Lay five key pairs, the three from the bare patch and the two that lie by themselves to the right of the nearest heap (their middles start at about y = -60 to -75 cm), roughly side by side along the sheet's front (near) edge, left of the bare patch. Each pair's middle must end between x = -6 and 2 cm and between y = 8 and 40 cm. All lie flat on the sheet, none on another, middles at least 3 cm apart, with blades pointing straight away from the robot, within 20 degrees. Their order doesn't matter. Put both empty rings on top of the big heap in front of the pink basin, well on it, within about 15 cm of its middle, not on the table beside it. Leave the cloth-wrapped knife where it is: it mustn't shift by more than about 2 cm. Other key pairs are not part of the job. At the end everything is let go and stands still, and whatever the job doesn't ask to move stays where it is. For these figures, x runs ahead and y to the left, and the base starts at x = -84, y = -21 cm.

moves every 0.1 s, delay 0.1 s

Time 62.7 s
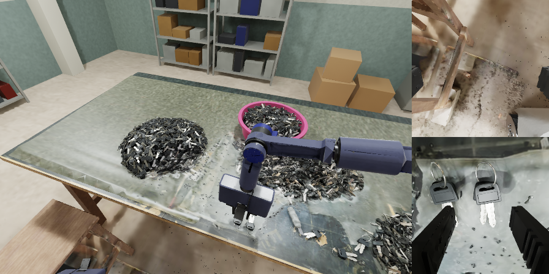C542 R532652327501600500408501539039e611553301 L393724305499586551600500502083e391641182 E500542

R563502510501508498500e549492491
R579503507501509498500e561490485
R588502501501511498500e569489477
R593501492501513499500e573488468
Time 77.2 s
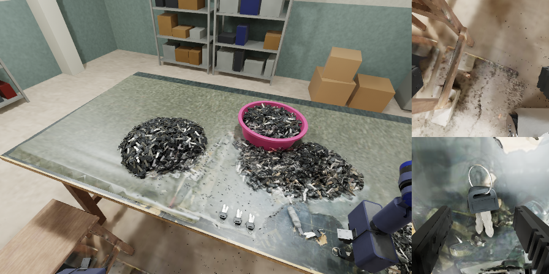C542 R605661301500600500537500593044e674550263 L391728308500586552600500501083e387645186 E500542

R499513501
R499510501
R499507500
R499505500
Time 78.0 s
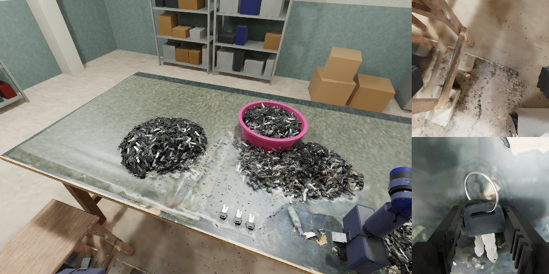C542 R605667301501600500537500593028e673553265 L391728308500586552600500501083e387645186 E500542

R500500500500500500489
R500500500500500500489
R500494500
R500488500
R500486500
R500486500
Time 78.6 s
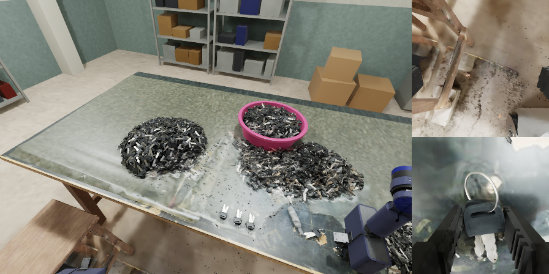C542 R605664301501600499537500593028e673552265 L391728308500586552600500501083e387645186 E500542

R500486501
R500486500
R500487500
R500493500
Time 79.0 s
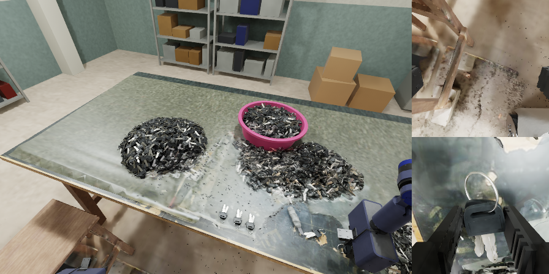C542 R605658301501600499537500593028e674549263 L391728308500586552600500501083e387645186 E500542

R500498500
hold
hold
R499500503500499500490e499501501
R496500511501495499490e495502507
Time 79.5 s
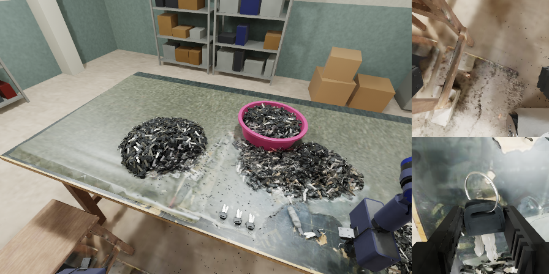C542 R605657301501600500537500593028e673549264 L391728308500586552600500501083e387645186 E500542

R491501521502491498490e488504516
R484501531503487498490e482506523
R477500539503483497490e475508528
R470500543503481497490e468511533
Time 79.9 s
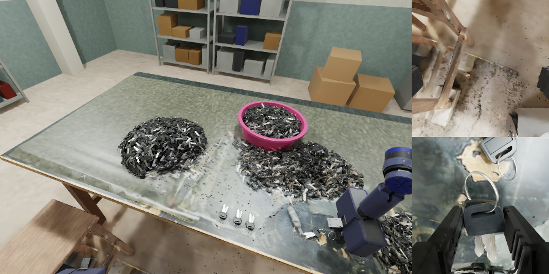C542 R602653311504600503520496598028e670547271 L393724305499586552600500502083e391641183 E500542

R461500546503479497490e463513535
R453499546503476497490e456515536
R445498543503475497490e451516534
R438499539502475497490e445518532
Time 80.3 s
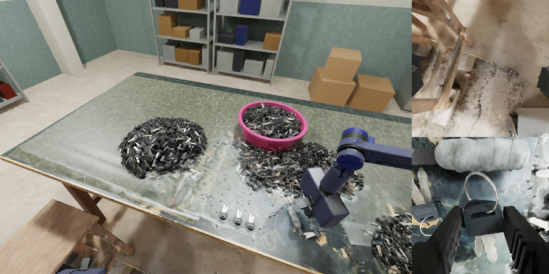C542 R585653331506599510484491598028e653552286 L393724305499586552600500502083e391641182 E500542

R432499532500475498490e441520529
R428499524499475498490e438520524
R427499516498475499490e437520519
R427500508497476500490e438519513
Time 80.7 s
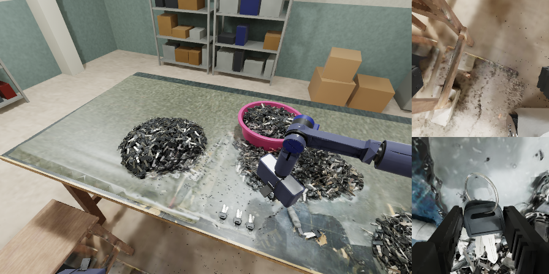C542 R551656346505599512444493583028e622565297 L391728308500586552600500501083e387645186 E500542

R429501500496478500490e438517508
R433501492496479500490e441515503
R438501487496480500490e446513499
R445501484495483500490e451511497
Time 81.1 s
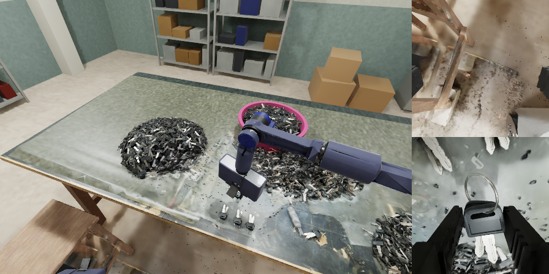C542 R526656345502600508422497563028e601572300 L391728308500586552600500501083e387645186 E500542

R454501483495486501490e458509495
R463501484496488501490e468507495
R474500487497491501490e477504495
R485500492498495500490e487502497
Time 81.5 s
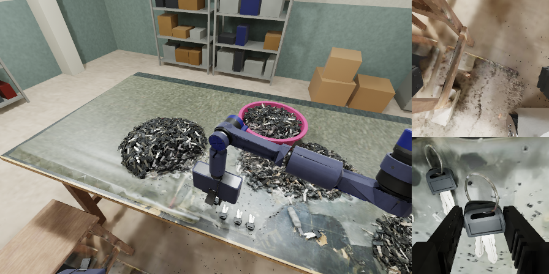C542 R507657339500600502411500545027e584575299 L391728308500586552600500501083e387645186 E500542

R495500497e494501499
hold
hold
hold
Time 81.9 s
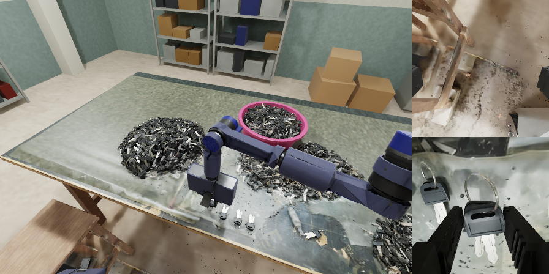C542 R505657338501600501410500543027e581576298 L391728308500586552600500501083e387645186 E500542

hold
R499506500
R499512500
R499514499
R500514499500500501490
R500514499
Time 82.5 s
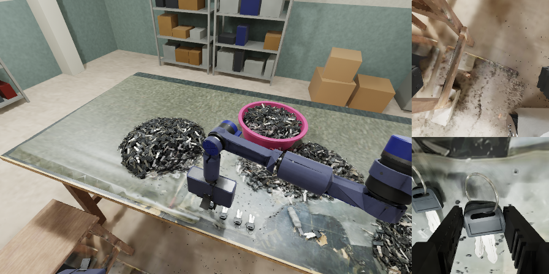C542 R504661338500600500410500543027e580578297 L391728308500586552600500501083e387645186 E500542

R499513499
R499507499
R500504499
R500504500
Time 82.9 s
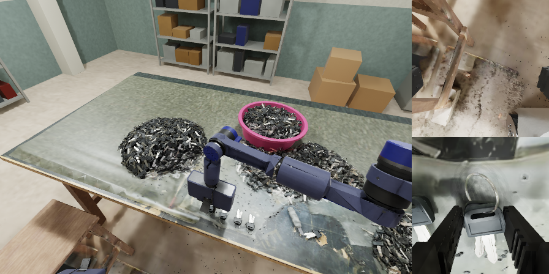C542 R504665337499600500410499543027e580580297 L391728308500586552600500501083e387645186 E500542

R500503500500499500514
R500501500500499500511
hold
hold
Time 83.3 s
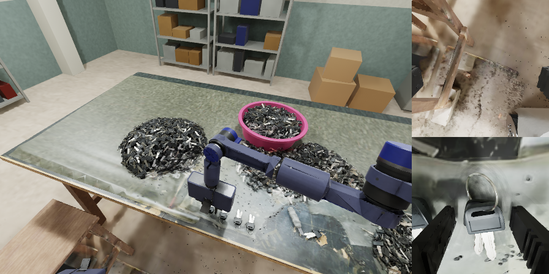C542 R504666337500600500409499542039e580581297 L391728308500586552600500501083e387645186 E500542

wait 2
R500494500
R500488500
R500486500
R500486501
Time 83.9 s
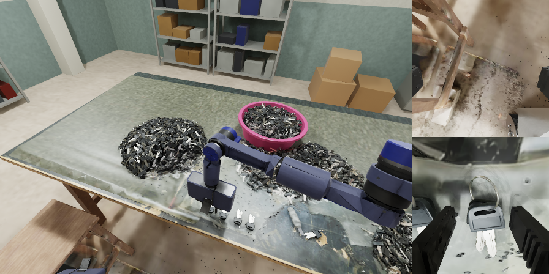C542 R504663337500600500409500542039e581579297 L391728308500586552600500501083e387645186 E500542

R500486501
R500486500
R500487500
R500493500
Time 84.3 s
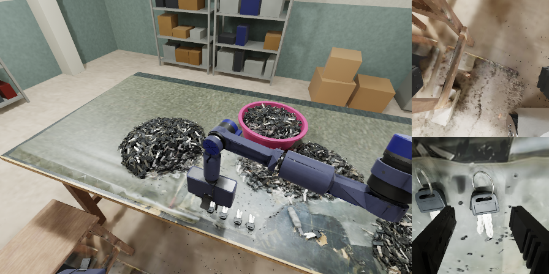C542 R504658337500600500409500542039e581577298 L391728308500586552600500501083e387645186 E500542

hold
hold
hold
R505500502500502500500e504500501
R516500507501505500500e515499503
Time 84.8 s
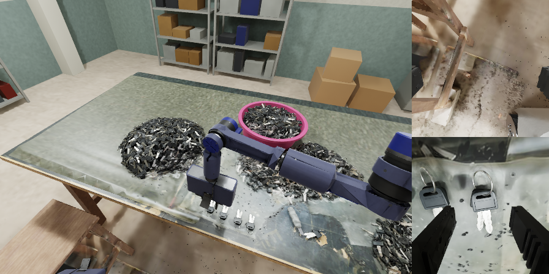C542 R505657337500600500410500543039e584576298 L391728308500586552600500501083e387645186 E500542

R531500512502509500500e530497505
R546500515503514500500e544495505
R559501515504518500500e556493504
R569501510503520500500e564490500
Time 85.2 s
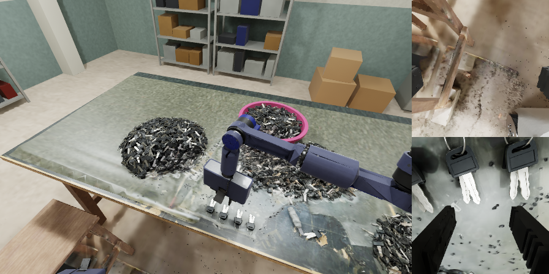C542 R523657342500600504421497561039e601574299 L391728308500586552600500501083e387645186 E500542

R577501502502522500500e570488494
R581501493502524500500e573486488
R581502484500524500500e573484481
R578501475499524501500e570483475
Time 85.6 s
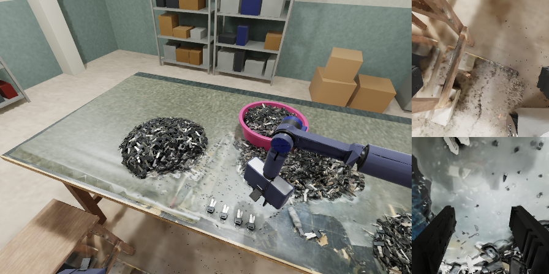C542 R556657339502600506447496585039e630568294 L391728308500586552600500501083e387645186 E500542

R571500467499523501500e565483470
R563500462498521501500e558484468
R553500460497520501500e549486468
R540499465497517501500e538489471
